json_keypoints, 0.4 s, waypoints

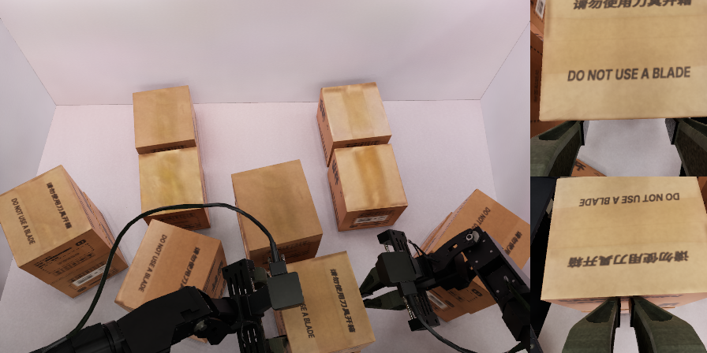R 163 -155 233, -18 66 -73, 98 21 -4, 6. L 136 -15 232, 11 -53 -84, -98 -22 1, 69. Camera 11 1 985, 44 0 -90, 0 -100 0
{"right": {"points": [184.0, -234.3, 320.7, 150.2, -157.8, 233.5, 175.7, -152.2, 232.5]}, "left": {"points": [122.5, 48.9, 332.8, 92.6, -25.0, 232.8, 179.2, -5.4, 231.8]}}

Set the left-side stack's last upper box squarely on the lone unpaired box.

{"right": {"points": [181.9, -231.1, 300.9, 142.8, -152.8, 217.7, 167.9, -147.2, 215.3]}, "left": {"points": [118.0, 44.4, 322.8, 88.9, -31.8, 224.2, 175.6, -12.8, 223.9]}}
